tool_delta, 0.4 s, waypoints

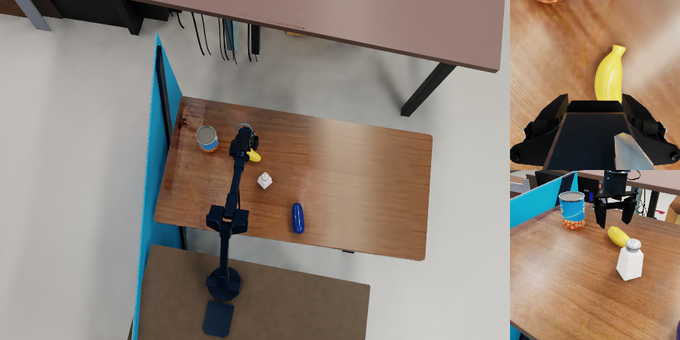R -31 1218 401, -1 100 -4, 70 4 71, 56. Camera 1284, 0 96 27, 100 0 0

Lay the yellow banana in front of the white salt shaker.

R500506504499501500500
